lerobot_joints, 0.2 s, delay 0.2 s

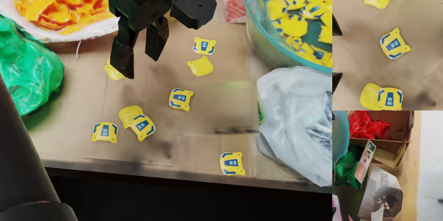R joints 3 -10 -34 -149 -7 66 43, 486 -338 286, 94 26 -24, 27 -96 1, 108. L joints 79 152 51 -70 15 -10 -61, 517 181 39, 0 0 -100, -69 72 0, 52. Camera -10 199 702, 54 -7 -84, -4 -100 6
{"right_j1.pos": 3.3, "right_j2.pos": -9.9, "right_j3.pos": -33.9, "right_j4.pos": -148.9, "right_j5.pos": -7.4, "right_j6.pos": 65.7, "right_j7.pos": 42.7, "right_grip.pos": 100, "left_j1.pos": 78.6, "left_j2.pos": 151.8, "left_j3.pos": 50.8, "left_j4.pos": -69.6, "left_j5.pos": 15.4, "left_j6.pos": -9.9, "left_j7.pos": -61.1, "left_grip.pos": 48}

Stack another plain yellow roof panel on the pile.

{"right_j1.pos": 3.3, "right_j2.pos": -9.9, "right_j3.pos": -33.9, "right_j4.pos": -148.9, "right_j5.pos": -7.4, "right_j6.pos": 65.7, "right_j7.pos": 42.7, "right_grip.pos": 100, "left_j1.pos": 83.0, "left_j2.pos": 155.1, "left_j3.pos": 50.9, "left_j4.pos": -51.2, "left_j5.pos": 11.1, "left_j6.pos": -30.5, "left_j7.pos": -61.0, "left_grip.pos": 49}
